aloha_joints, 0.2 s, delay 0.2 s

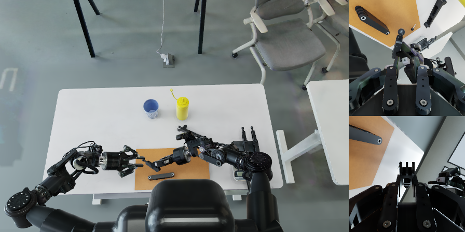R joints 61 -6 -5 57 -65 28 27, 293 95 150, -15 87 -47, -44 37 82, 21. L joints -36 57 -26 -94 -19 -26 37, 294 152 197, 12 -81 -57, 85 -21 49, 30. Camera 34 -2 1272, 41 1 -91, 0 -100 -1
[-0.624, 0.994, -0.461, -1.643, -0.333, -0.457, 0.639, 0.34, 1.058, -0.098, -0.086, 0.999, -1.131, 0.494, 0.475, 0.24]

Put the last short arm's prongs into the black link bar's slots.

[-0.726, 1.002, -0.349, -1.675, -0.083, -0.481, 0.554, 0.34, 1.047, -0.100, -0.073, 1.000, -1.136, 0.500, 0.473, 0.10]
